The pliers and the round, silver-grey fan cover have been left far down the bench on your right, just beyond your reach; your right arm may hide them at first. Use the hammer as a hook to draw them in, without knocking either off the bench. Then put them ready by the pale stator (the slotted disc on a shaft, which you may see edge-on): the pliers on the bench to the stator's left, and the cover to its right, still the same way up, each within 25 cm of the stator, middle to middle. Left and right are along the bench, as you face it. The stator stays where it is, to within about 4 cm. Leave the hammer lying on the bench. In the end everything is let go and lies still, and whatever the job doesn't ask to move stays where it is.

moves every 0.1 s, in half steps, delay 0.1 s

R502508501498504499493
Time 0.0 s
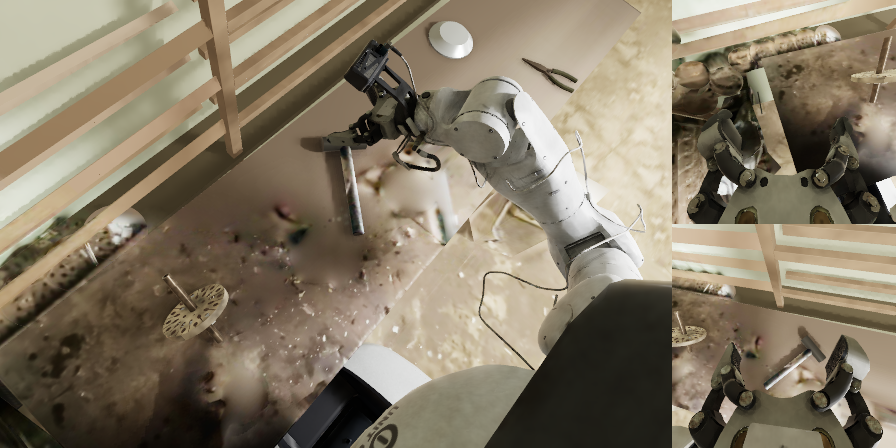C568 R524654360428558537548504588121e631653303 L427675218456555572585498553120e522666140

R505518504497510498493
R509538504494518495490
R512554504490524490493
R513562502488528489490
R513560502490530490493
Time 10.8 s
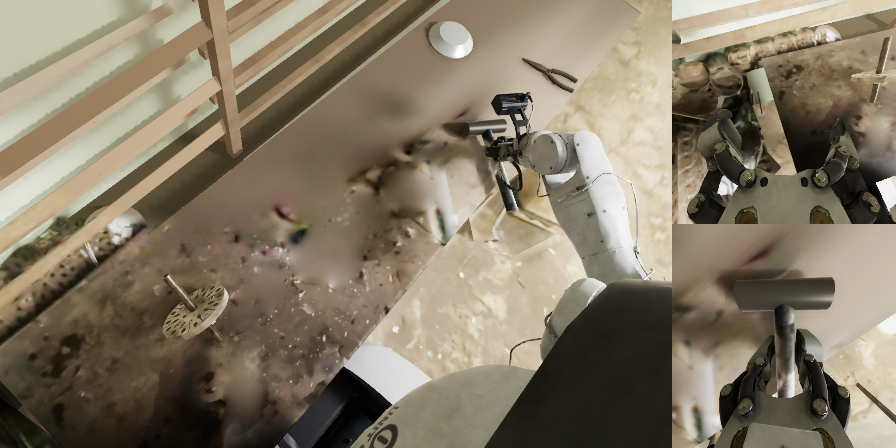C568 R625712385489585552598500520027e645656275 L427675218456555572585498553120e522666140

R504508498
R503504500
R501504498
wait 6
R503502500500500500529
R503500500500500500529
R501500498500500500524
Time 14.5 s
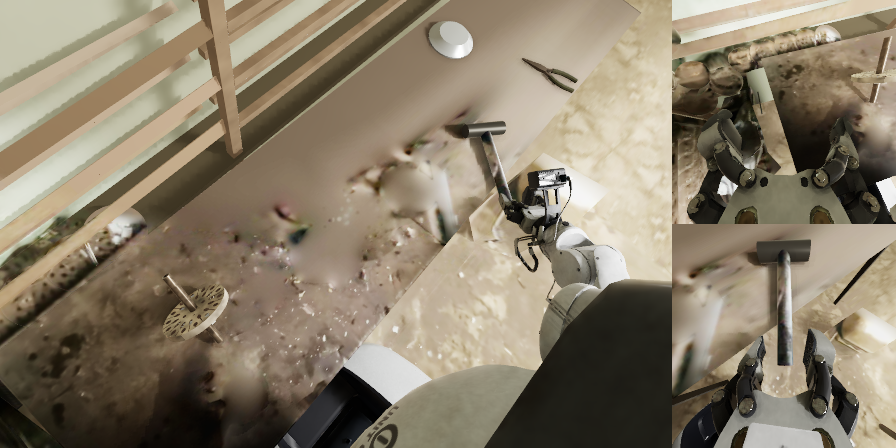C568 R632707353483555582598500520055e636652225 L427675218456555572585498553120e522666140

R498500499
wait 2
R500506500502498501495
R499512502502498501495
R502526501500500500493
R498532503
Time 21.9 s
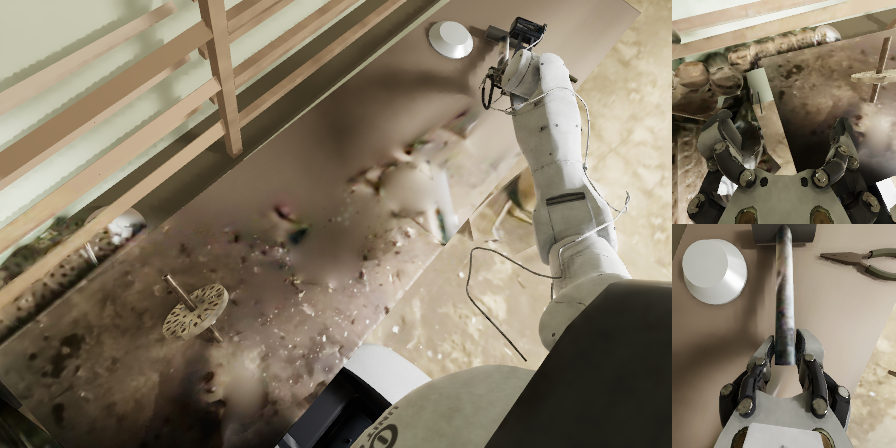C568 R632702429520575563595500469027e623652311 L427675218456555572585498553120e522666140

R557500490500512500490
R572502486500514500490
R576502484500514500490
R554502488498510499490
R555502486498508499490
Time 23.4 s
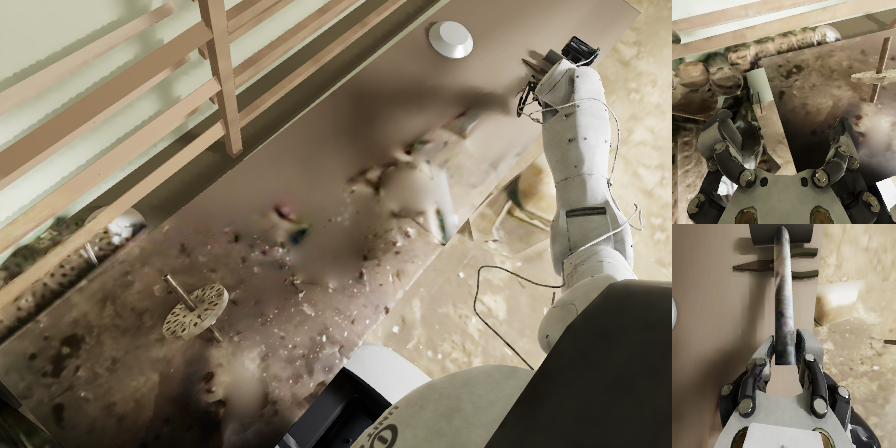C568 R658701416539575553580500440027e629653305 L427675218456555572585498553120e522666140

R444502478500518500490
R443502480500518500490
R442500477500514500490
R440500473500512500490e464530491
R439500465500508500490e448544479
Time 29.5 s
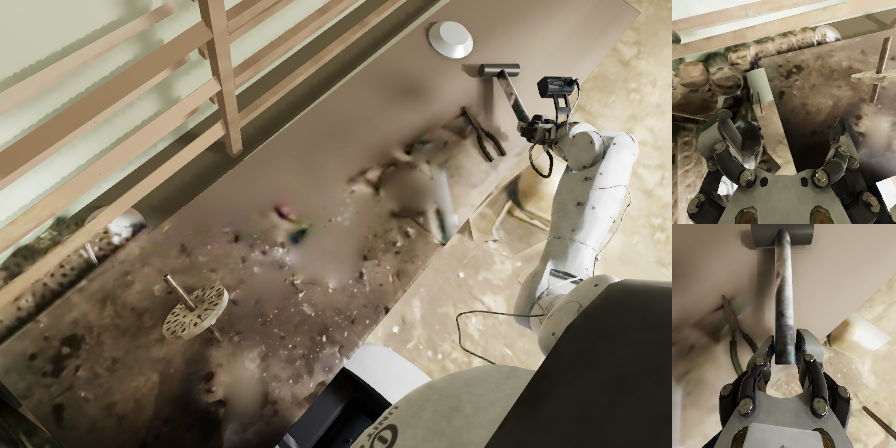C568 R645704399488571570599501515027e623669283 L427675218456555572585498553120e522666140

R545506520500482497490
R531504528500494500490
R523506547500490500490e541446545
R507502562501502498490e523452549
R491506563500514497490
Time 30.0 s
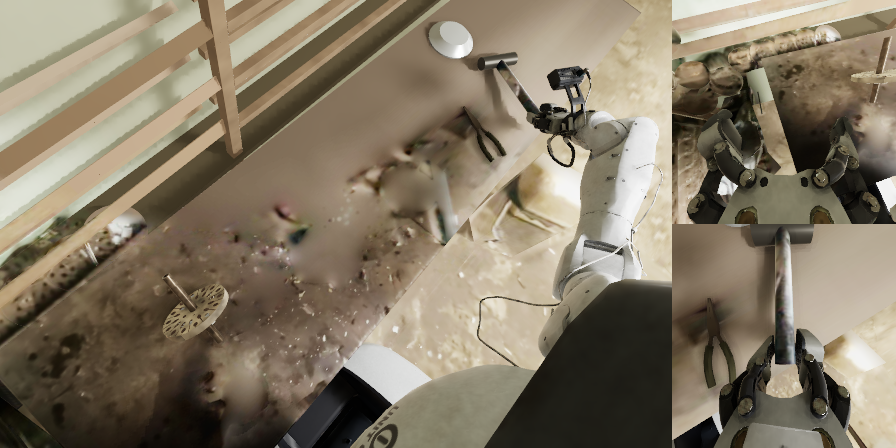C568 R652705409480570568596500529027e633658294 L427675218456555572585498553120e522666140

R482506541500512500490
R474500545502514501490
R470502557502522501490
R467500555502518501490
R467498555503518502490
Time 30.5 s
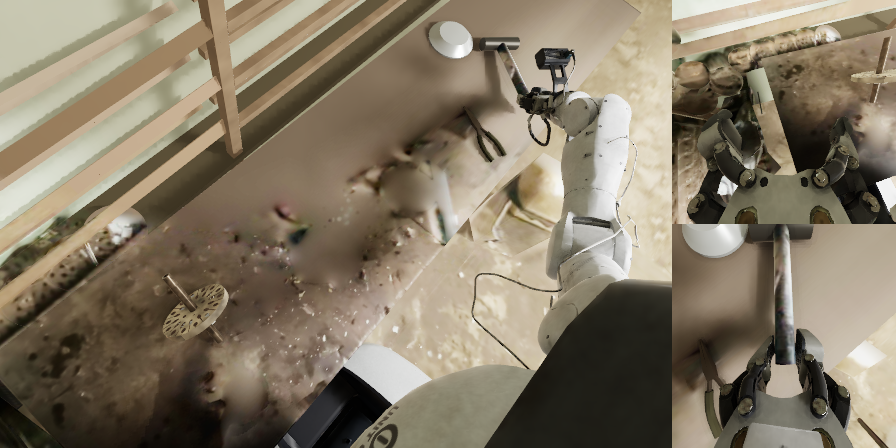C568 R648706422491570571599499513027e628655303 L427675218456555572585498553120e522666140

R468500556503520500490
R468498553502518501490
R479496532502510501490
R484496525502508501490
R485500527502510501490
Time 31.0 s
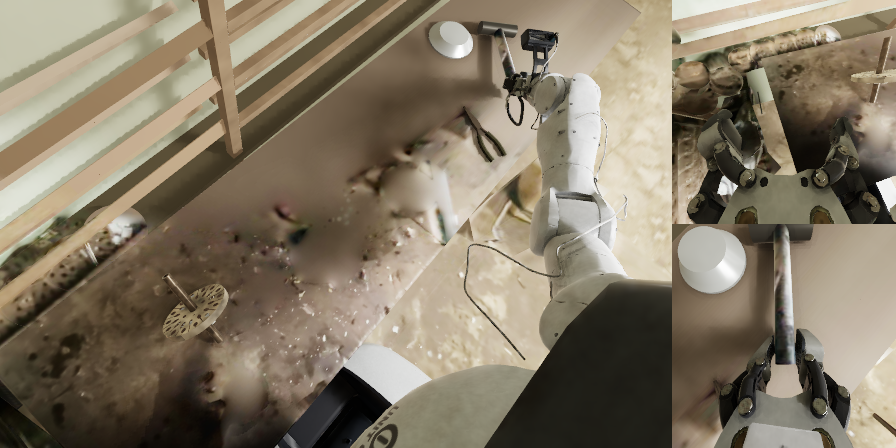C568 R642707433501569572600499499027e621651312 L427675218456555572585498553120e522666140

R485498527502510501490
R486496522502508501490
R490498517
R492498514500504500490
R493498512
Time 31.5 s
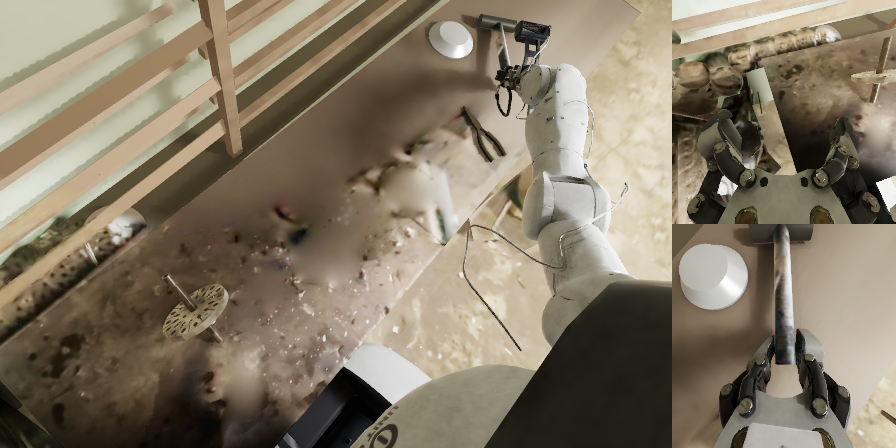C568 R639707438506569573600500492027e616647317 L427675218456555572585498553120e522666140

R493498512500504500490
R496498512502506501490
R496498512
R497498508
R498498503
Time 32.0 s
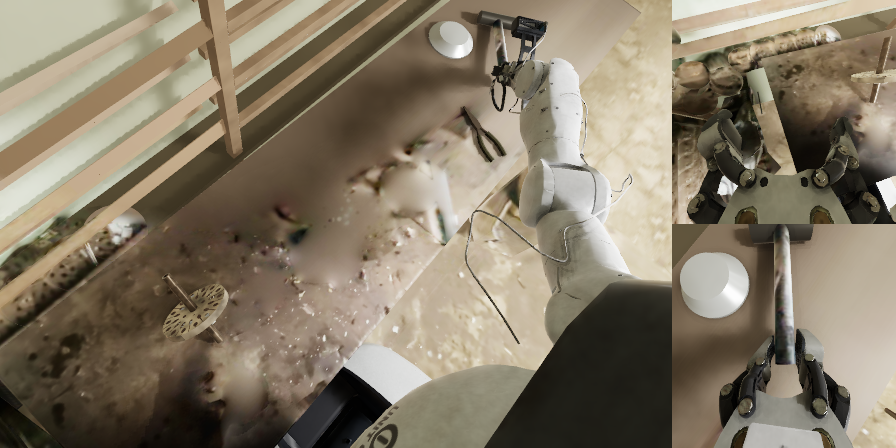C568 R638707441508568573599500488027e614643321 L427675218456555572585498553120e522666140

hold
hold
R493498502
R486498505500496500490
R467500508500490500490
R454500508500486500490
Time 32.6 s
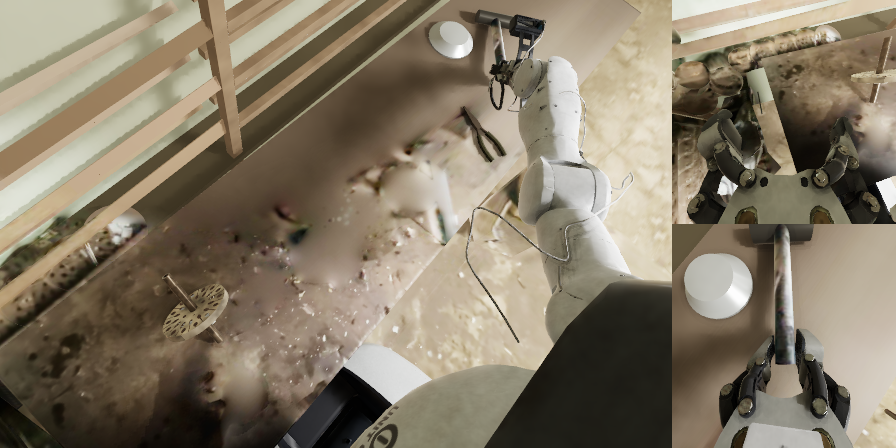C568 R635707441507568573600500490027e613643321 L427675218456555572585498553120e522666140

R444500498500480500490
R438500489500478500490
R444504468501478498490
R451506452500478497490
R457508441498478499490
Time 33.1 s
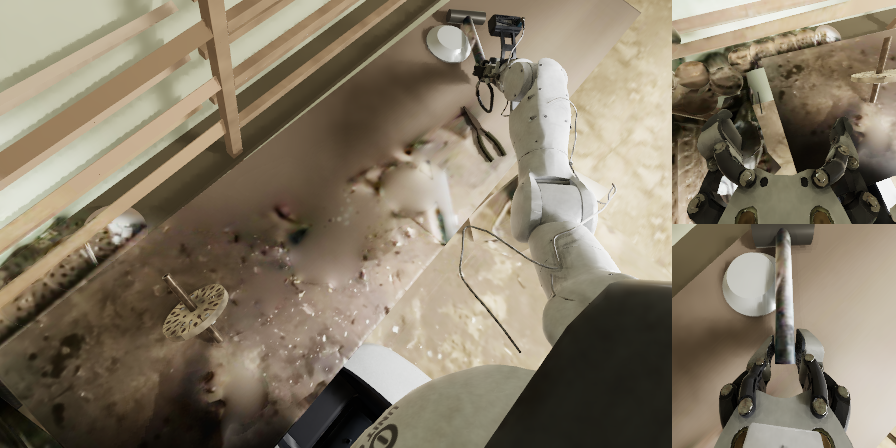C568 R621706439494568573600500508027e613651316 L427675218456555572585498553120e522666140

R461506439498478499490
R476504458501486498490
R474504458501486498490
R464502448498482499490
R469504455498484499490
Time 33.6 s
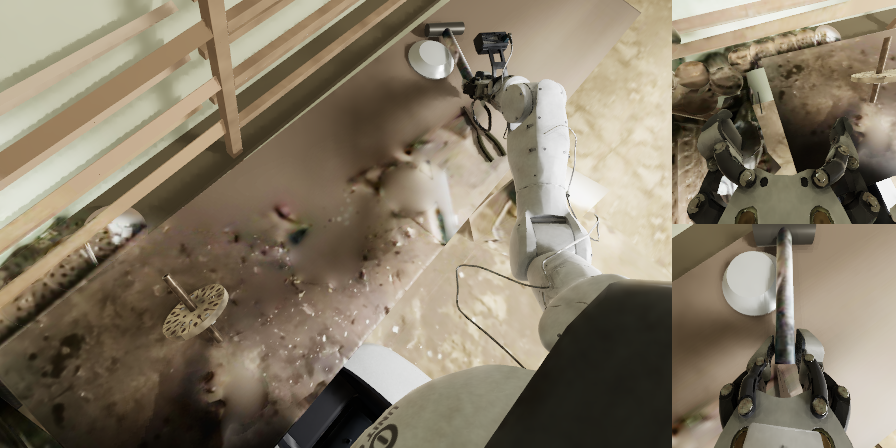C568 R611706426482568571597500524027e616662303 L427675218456555572585498553120e522666140

R470504453498484499490
R463502446500482500490
R462504450500482500490
R464506448498482499490e520512463
R459504445498482499490e521512458
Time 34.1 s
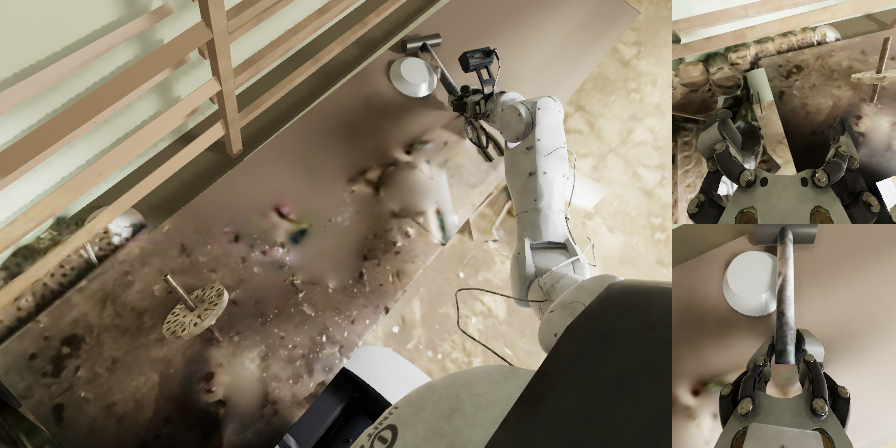C568 R602706415471568568592500539027e618667293 L427675218456555572585498553120e522666140

R460506446500482497490
R459506445498484499490
R456504442498484499490
R456504445500484500490
R456504445500484500490
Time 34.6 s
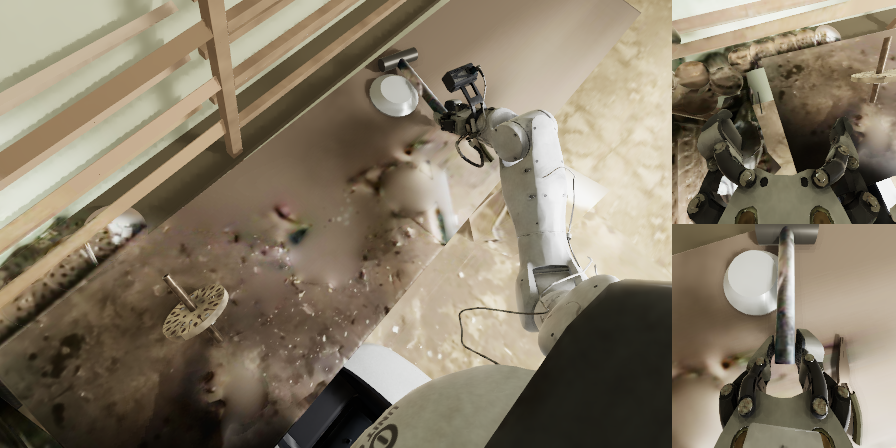C568 R591706402462568563586500552027e621670284 L427675218456555572585498553120e522666140

R453504443498486499490
R451504442498486499490
R451504442498486499490
R451504442498486499490
R450504443500486500490
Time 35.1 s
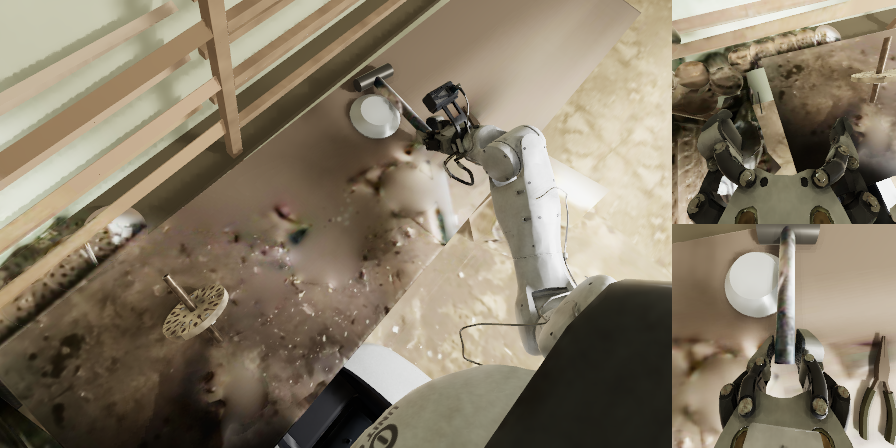C568 R579706388455568558579499562027e621672275 L427675218456555572585498553120e522666140

R451504442500488500490
R452504440498490499490
R453504443498490499490
R453504443500492500490
R452504440497494500490
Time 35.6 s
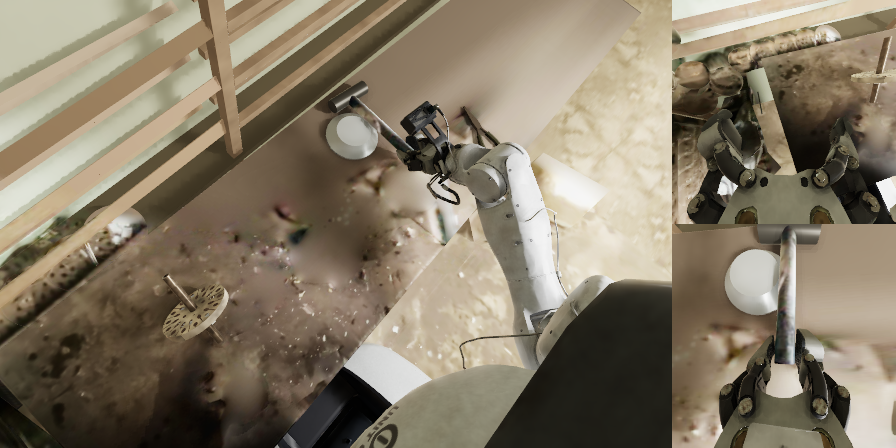C568 R566706375450568554573499569027e621674267 L427675218456555572585498553120e522666140

R451502442497494500490e505500466
R451502442500494500490e504498468
R451504439500494500490
R451504439498494499490
R451502442500494500490
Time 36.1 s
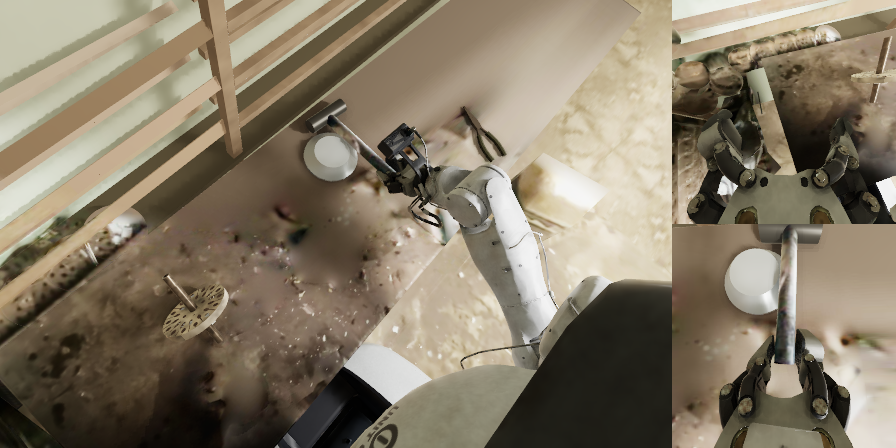C568 R554706361448568552570499572027e620674258 L427675218456555572585498553120e522666140

R451502439
R451502439497496500490
R451500439
R451500439
R453502438499496502490
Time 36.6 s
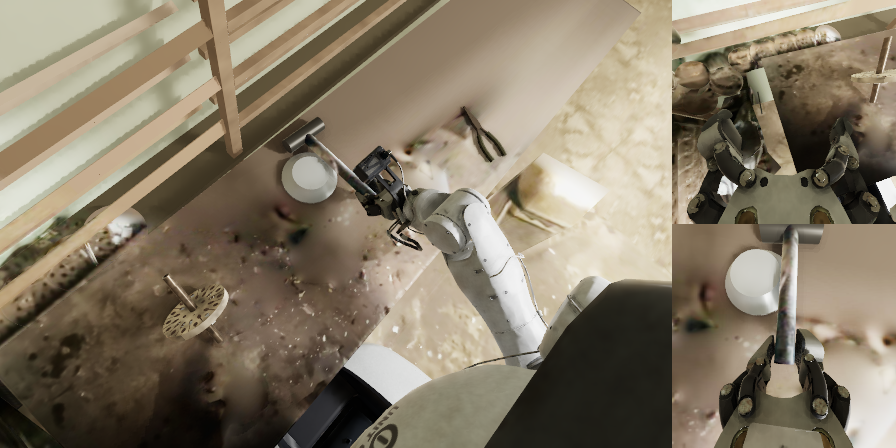C568 R542706347447568550568499573027e617674250 L427675218456555572585498553120e522666140

R452502437
R451502439
R451502439
R451502439e497494478
R452500437e497494480
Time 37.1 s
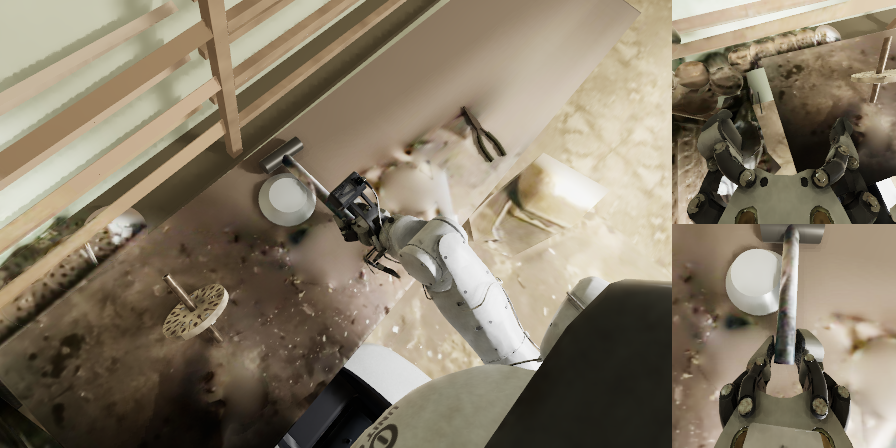C568 R531707334446568550567499574027e614674242 L427675218456555572585498553120e522666140

R451500439
R451500439
R451500439499496502490
R463500453
R470502460
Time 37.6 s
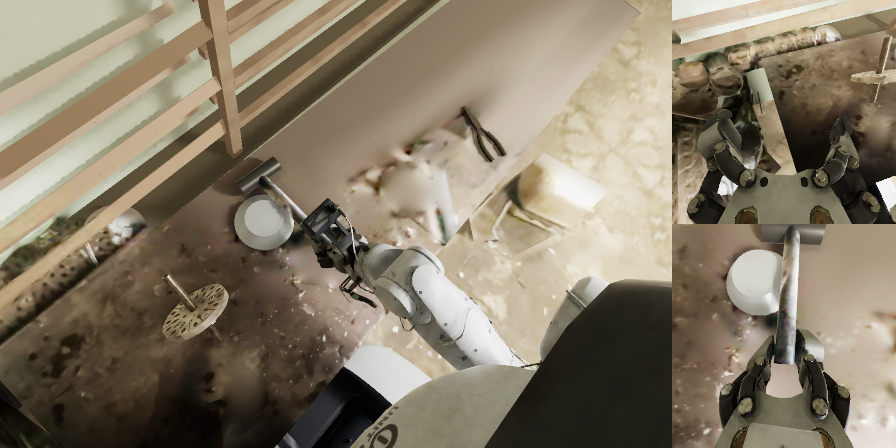C568 R519706320445568549566499575027e612673237 L427675218456555572585498553120e522666140

R473504463
R477506473
R488508489
R505512516502500504490
R515514531505500506490
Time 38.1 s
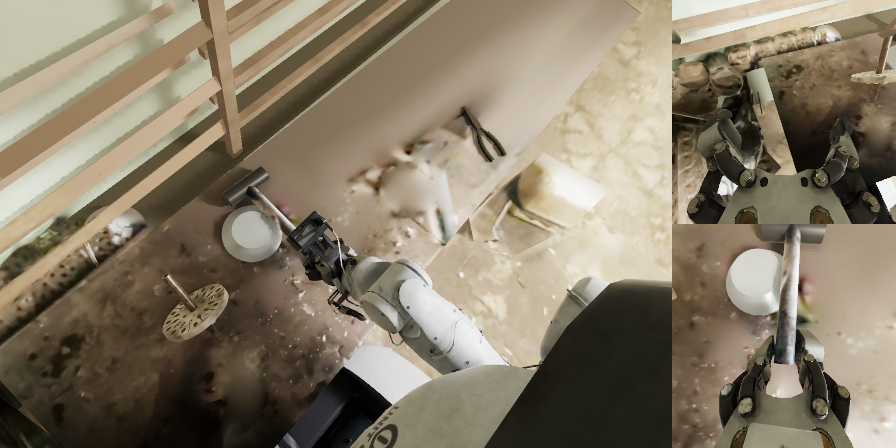C568 R514707315444567549566500575027e610672236 L427675218456555572585498553120e522666140

R519514529
R518512523502502501490
R515510521
R515510521502502501490
R513508517
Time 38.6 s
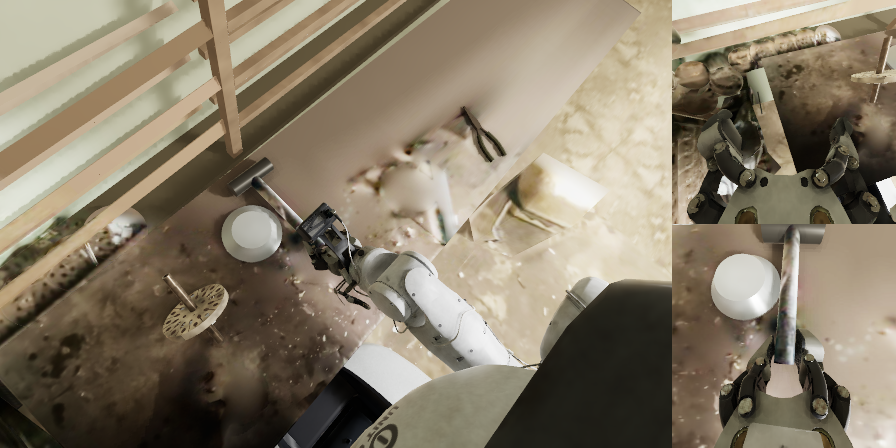C568 R517709321442564551566500575027e613672237 L427675218456555572585498553120e522666140

R511506513502500501490
R507506510
R507506510
R509506512502500501490
R511506513
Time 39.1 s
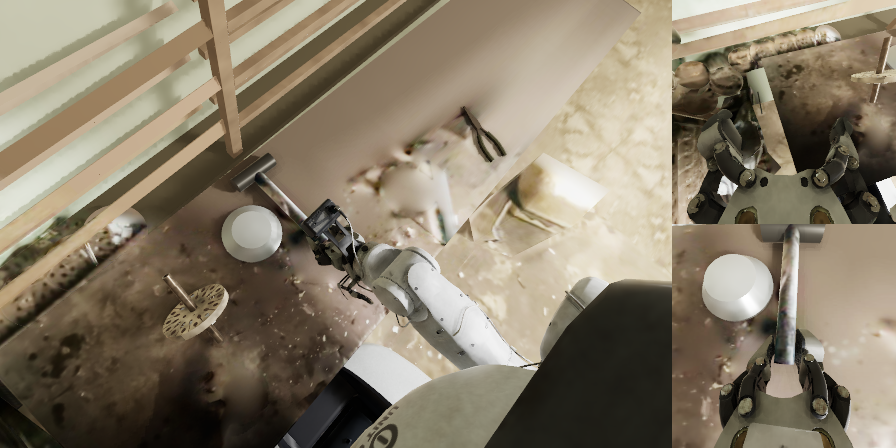C568 R518710324441562551566500575027e614673238 L427675218456555572585498553120e522666140

R507506508
R506504502
R504504501
R504504501
R504502501
R504502501
R503502500
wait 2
R503502500500502500519
R503502500500502500519
R498500499500500500515
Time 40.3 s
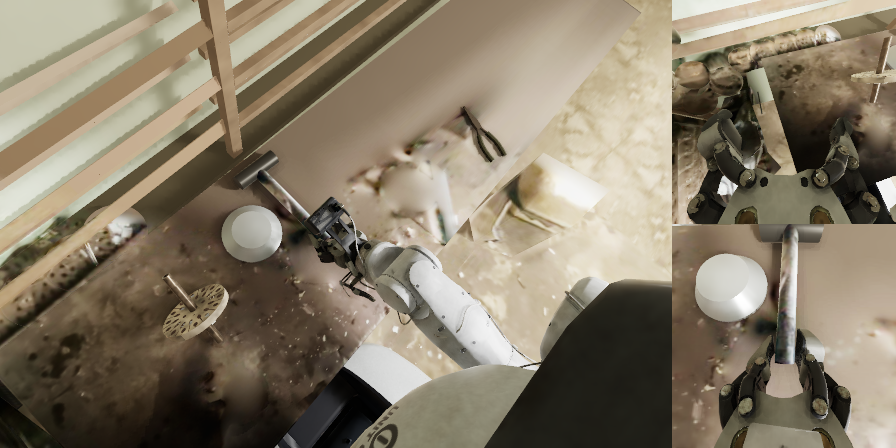C568 R520711326441562552566500575036e614672239 L427675218456555572585498553120e522666140

hold
hold
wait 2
R498486499
R500472500
R510450510500502500514
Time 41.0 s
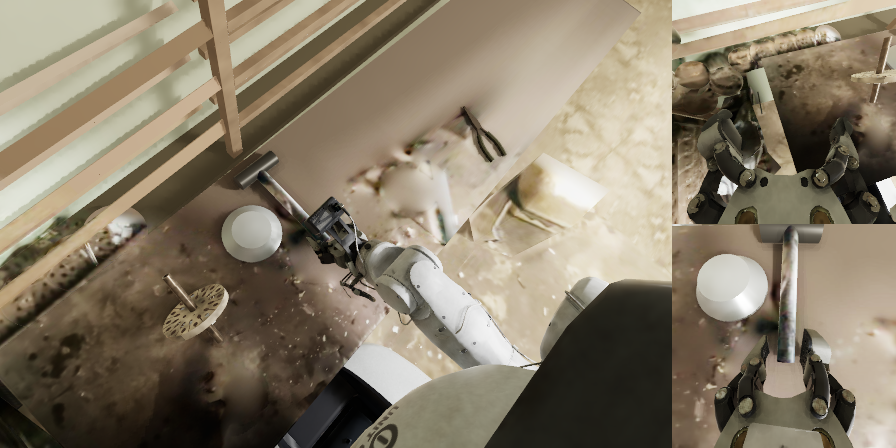C568 R520709325441562552566500575044e614672239 L427675218456555572585498553120e522666140

R523438517498506499514
R541448532497510498512
R553466539494512498505
R558476540495512496500
R559484541495510496500
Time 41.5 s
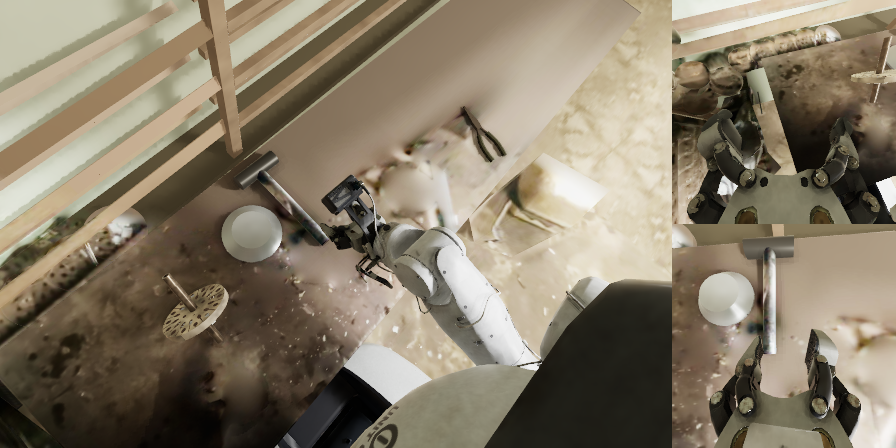C568 R529699331446566553571502570061e614673240 L427675218456555572585498553120e522666140

R561492542495510496500
R564496547496510495500
R542496531498506496500e516500519
R543498532498508496505e517500520
R554504535495508496505
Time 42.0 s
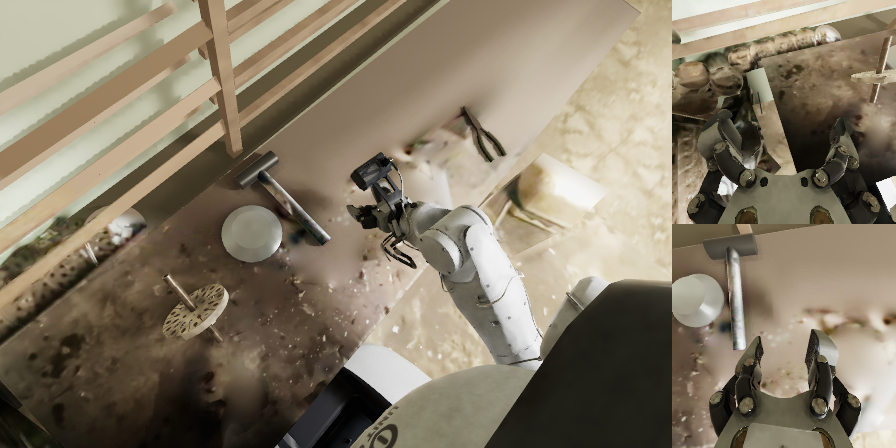C568 R542697340452569554576502565062e616674244 L427675218456555572585498553120e522666140

R565504543495510496500
R545502530497506498500
R545502530498506496500
R555504536495508496500
R565504543495510496500
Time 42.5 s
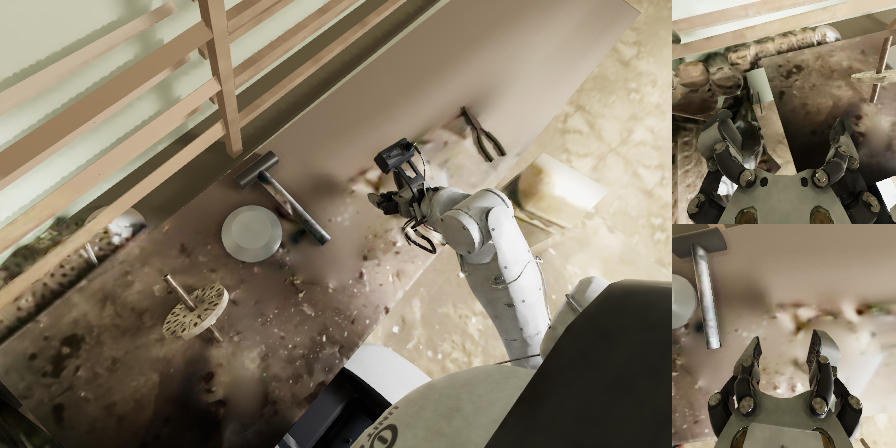C568 R554698348457573554580503560066e619674249 L427675218456555572585498553120e522666140

R545502530498508496500
R545502530498508496505e525494523
R554502535495508496505e532490531
R568506543494510495500
R546504529497506498500
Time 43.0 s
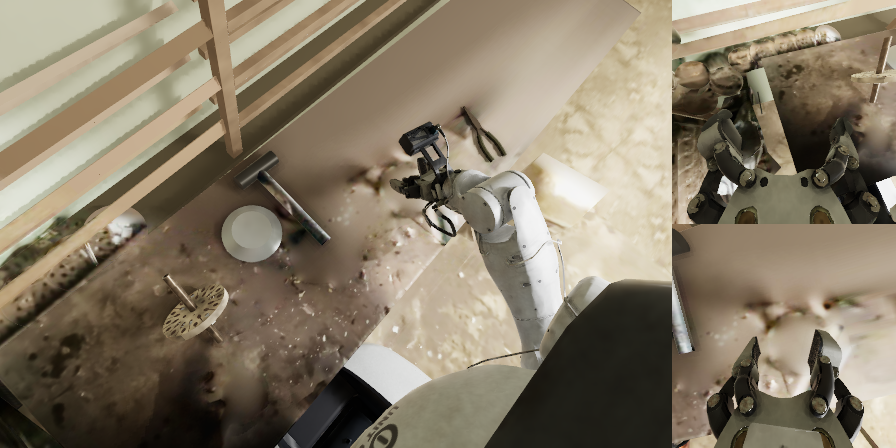C568 R567699356463576553584503554070e623673255 L427675218456555572585498553120e522666140

R545502530498506496500
R554502535495508496500e530486530
R565502543495510496500e537482534
R549504528498506496500
R547504527497506498500
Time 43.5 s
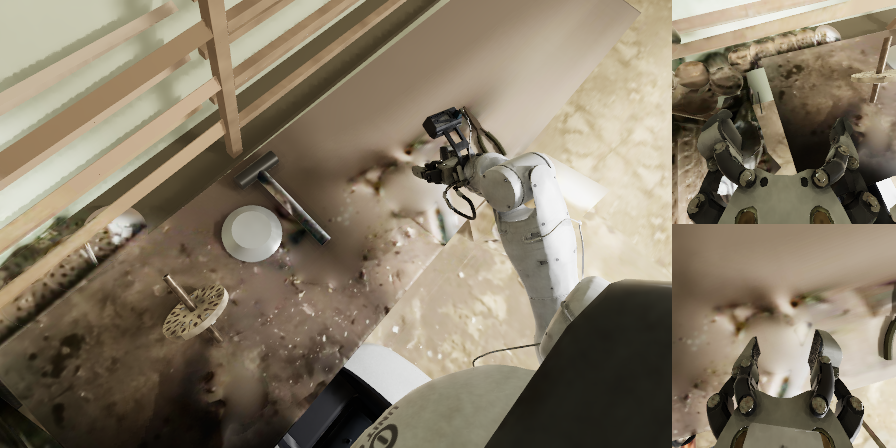C568 R580699365468578553587503549070e628670262 L427675218456555572585498553120e522666140

R555504533495508496500
R565502543494512495500e534478538
R541500528497506498500e536476529
R547502527498506496506
R558506533495508496506
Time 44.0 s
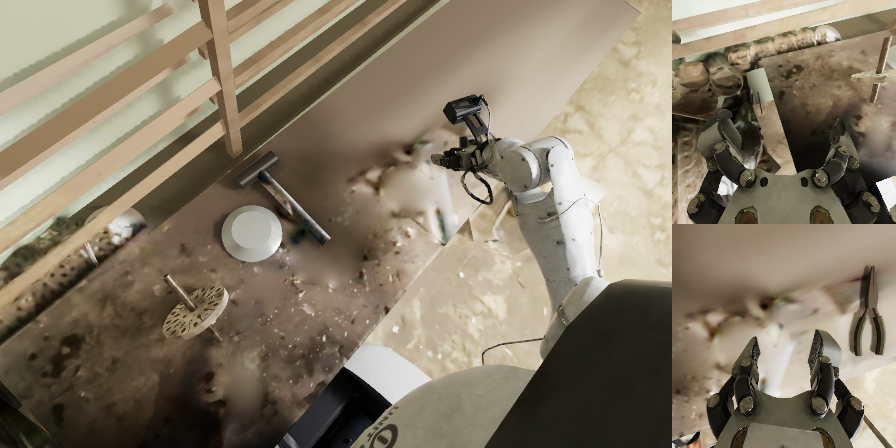C568 R592700372473581552590502543071e634667268 L427675218456555572585498553120e522666140

R566504541494510495500
R543500529497506498500e528474526
R541500528497506498500e533470527
R558506533495508494500
R568504540494510495500
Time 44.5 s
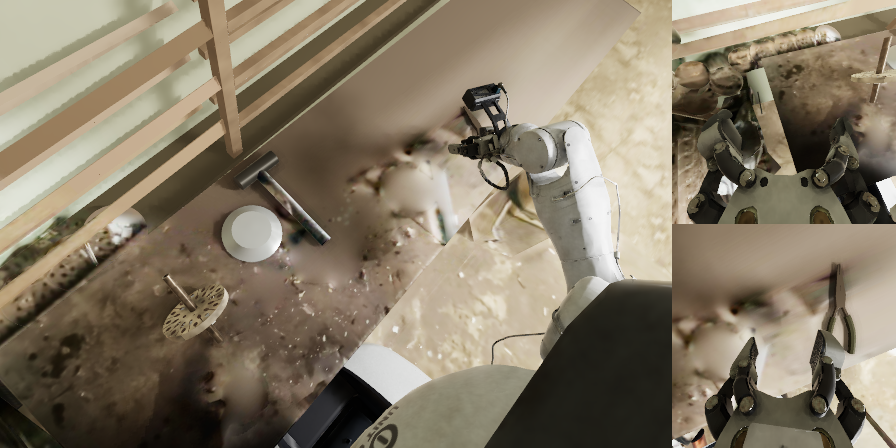C568 R604701380478584550593502538076e639662275 L427675218456555572585498553120e522666140

R543502526497506498500
R538500526498506499500e519474521
R540502527497506498500e522470524
R544502525495506496500
R533502519497506498500
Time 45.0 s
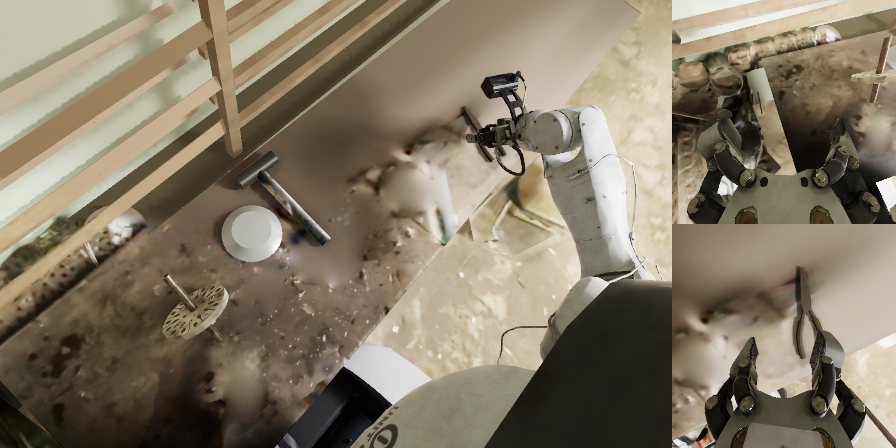C568 R615701388483586548595501532076e642657281 L427675218456555572585498553120e522666140

R527500517
R521498513
R516498512498504499500e514480511
R513498509e516478512
R515502506
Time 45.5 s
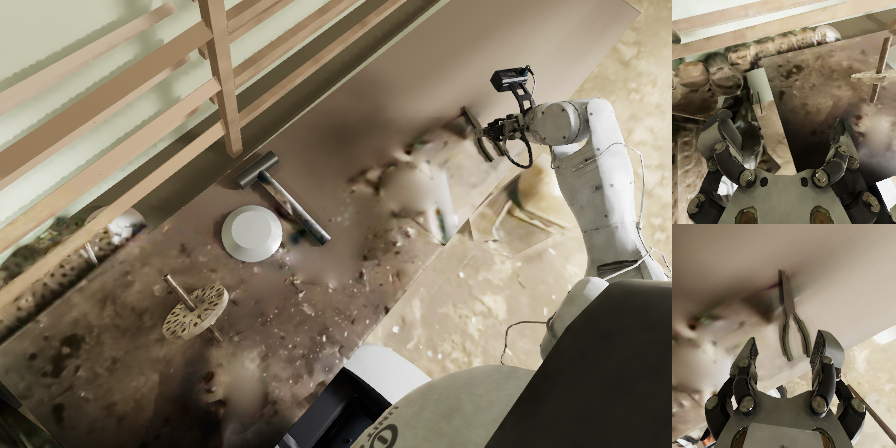C568 R621701391485587548596500529076e644654284 L427675218456555572585498553120e522666140

R515504506
R514500508
R511500508498502499500
R508498506
R502498504e508488503
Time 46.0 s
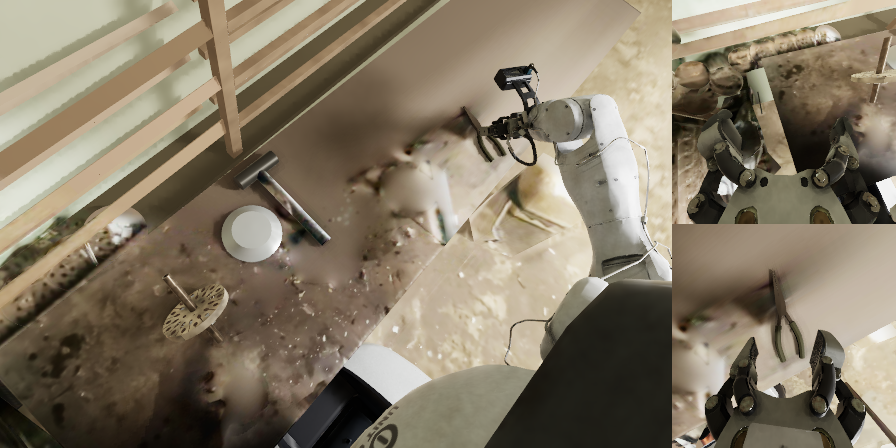C568 R624702393486587547596499529076e645652286 L427675218456555572585498553120e522666140

Re507490500
hold
hold
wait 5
R500506500500496500500
R501512498500492500500
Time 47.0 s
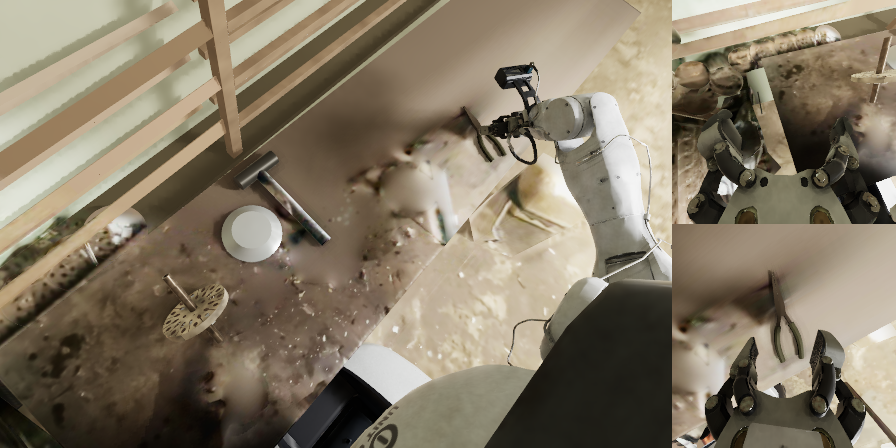C568 R624702393486587547596500529076e646650287 L427675218456555572585498553120e522666140

R501524498500484500500
R501534498500478500500
R504538498499480502500
R504536498499486502500
R504532498498494499500
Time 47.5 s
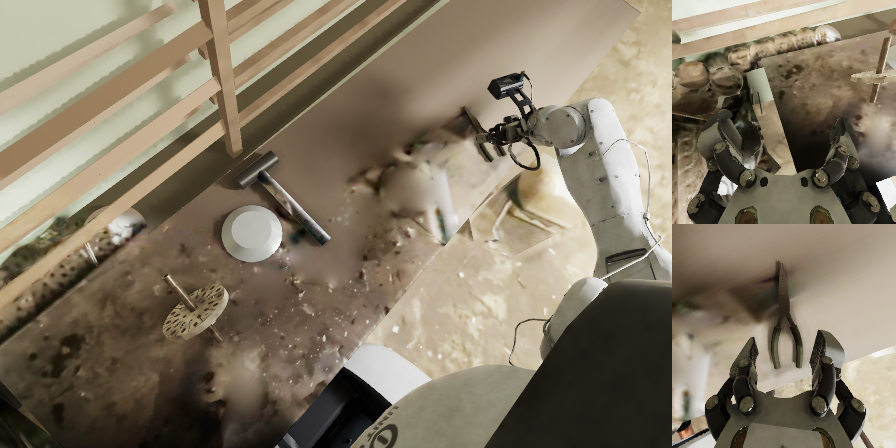C568 R624709393478587544590500544076e646650287 L427675218456555572585498553120e522666140

R500528500
R497518500
R497512500
R499506502502498501460
R499502502502498501460
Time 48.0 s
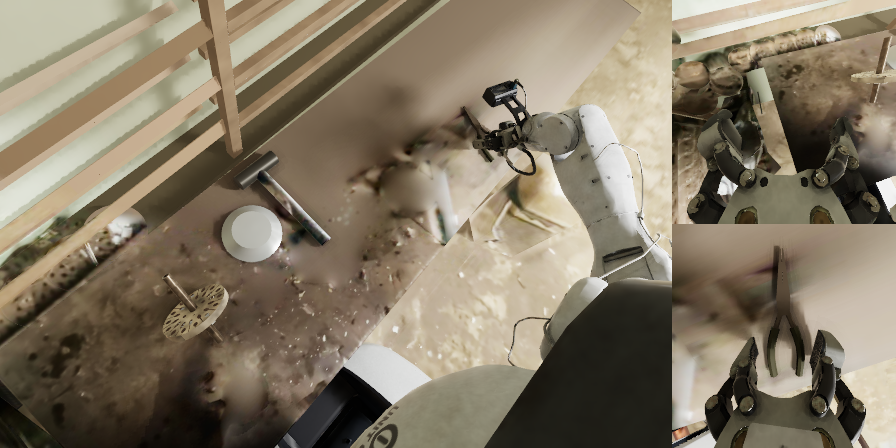C568 R624714393478588543589500545070e645650288 L427675218456555572585498553120e522666140

R500500500500500500460
R498502499500500500460
R498502499500500500460
R498502499500500500460
R500492497
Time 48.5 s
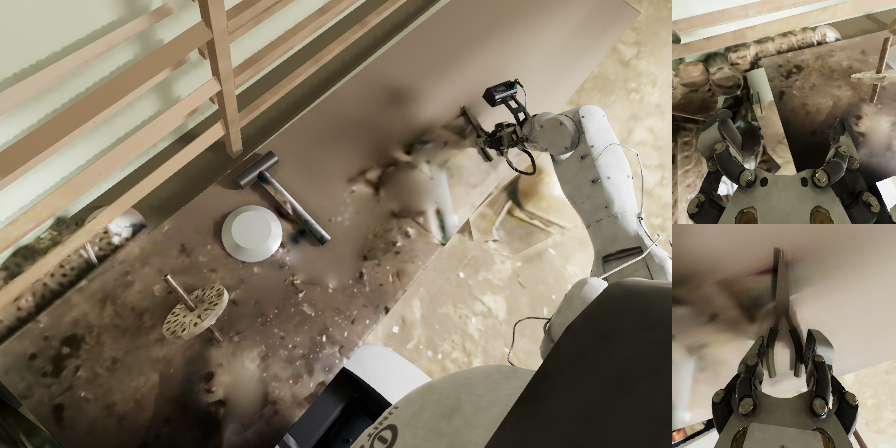C568 R624714393478587544589499546054e645650288 L427675218456555572585498553120e522666140

R500484497
R500462500
R499446504
R500452507
R501464506
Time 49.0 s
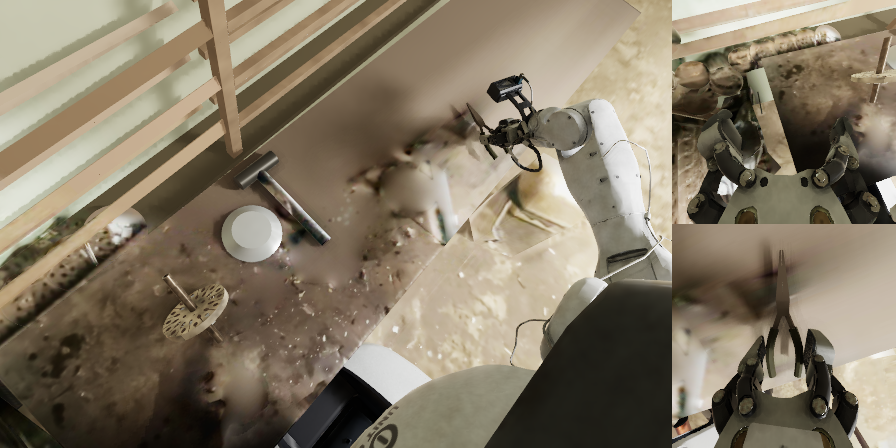C568 R624708392478588543589500546054e646649287 L427675218456555572585498553120e522666140

R502480504
R501488506
R499494504
R499494504
R499494504
R500496503
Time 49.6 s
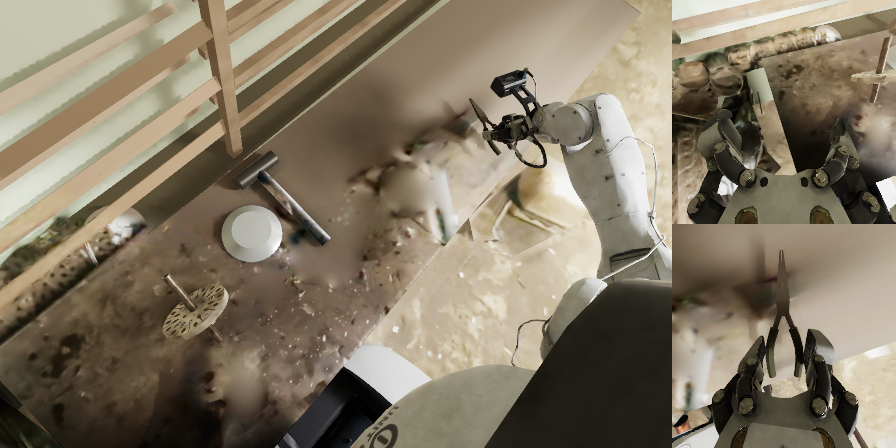C568 R624705392478587543589500546054e647649287 L427675218456555572585498553120e522666140

hold
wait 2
R484496498
R468494496
R444494491502500501490
R430492491
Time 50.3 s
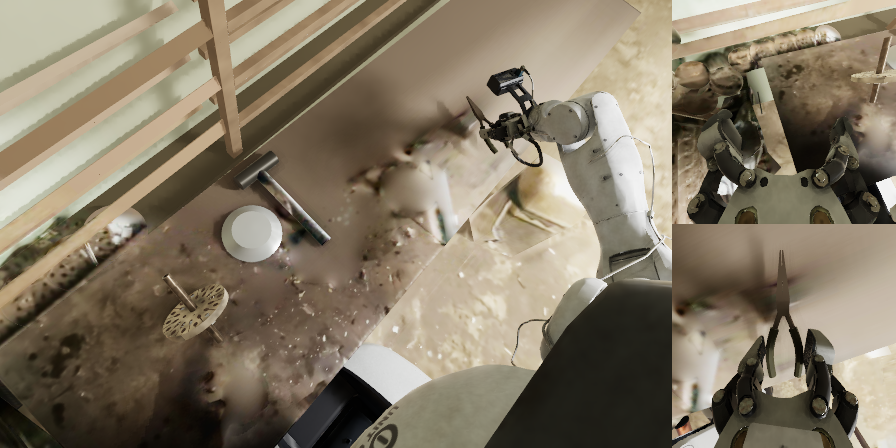C568 R620703392478587544589499545054e646649287 L427675218456555572585498553120e522666140

R428492489503498502490
R428492489
R427492488503498502490
R423490490
R449494492
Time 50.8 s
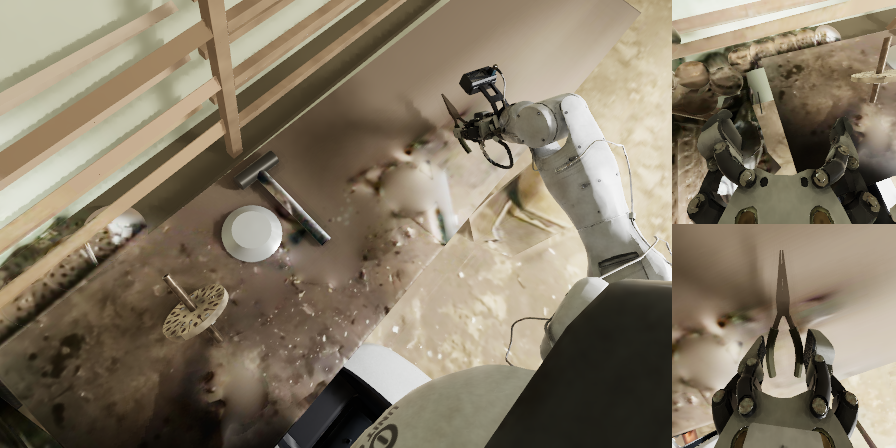C568 R603701390477586546589500545054e644651287 L427675218456555572585498553120e522666140

R449492488502496501490
R439492485503496502490
R425490480503496502490
R451494486
R451494482502494501490
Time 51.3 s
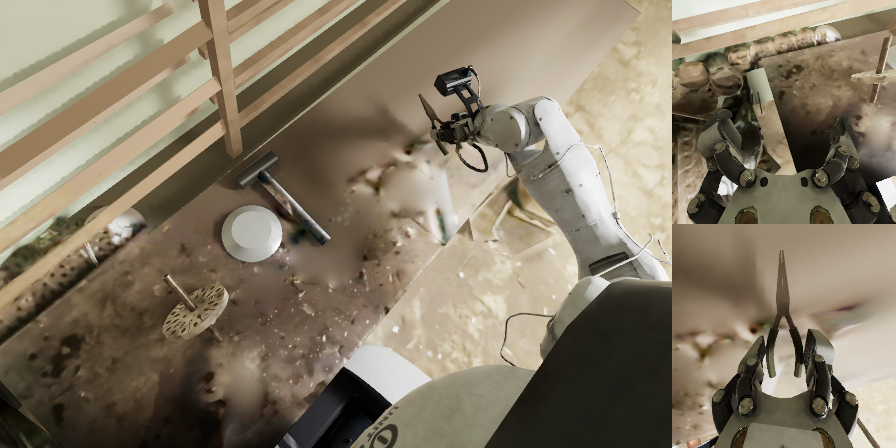C568 R588699386475585547589500546054e642653289 L427675218456555572585498553120e522666140

R443494476502494501490e500496507
R430490471503492502490e498496509
R454494481502494501490
R453494480502494501490
R441490476
